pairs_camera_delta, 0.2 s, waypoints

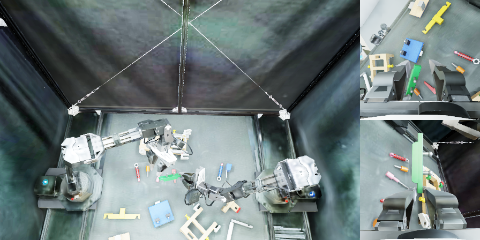R 3 249 1101, -84 -27 47, 10 -93 -34, 8. L -103 211 1018, -21 87 45, -66 -46 59, 33. Camera 1236, 3 -44 -90

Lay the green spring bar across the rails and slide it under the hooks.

R: position x=-10 y=+9 z=-5 rotation rx=+6.7 ry=-2.3 rz=-5.5 grip=-8 | L: position x=+0 y=-1 z=+0 rotation rx=-0.1 ry=+0.3 rz=-0.2 grip=+1
